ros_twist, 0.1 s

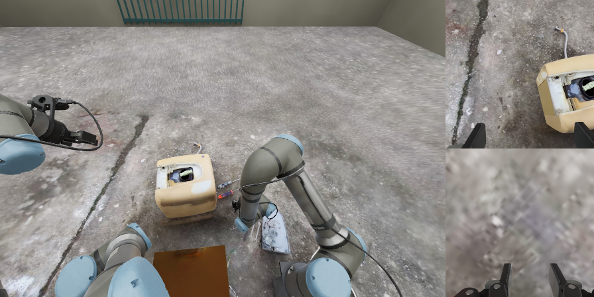R 388 -173 37, -10 14 -99, -65 -76 -4, 42. L 375 447 706, 46 -2 -89, 2 -100 4, 87. Camera -57 -34 1191, 66 -2 -75, 0 -100 3

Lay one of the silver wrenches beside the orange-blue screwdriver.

right_twist: {linear: {x: -0.209, y: -0.189, z: 0.070}, angular: {x: -0.26, y: -0.31, z: 0.77}}
right_gripper: {position: 0.042}
left_twist: {linear: {x: 0.000, y: 0.000, z: 0.000}, angular: {x: 0.00, y: 0.00, z: 0.00}}
left_gripper: {position: 0.088}
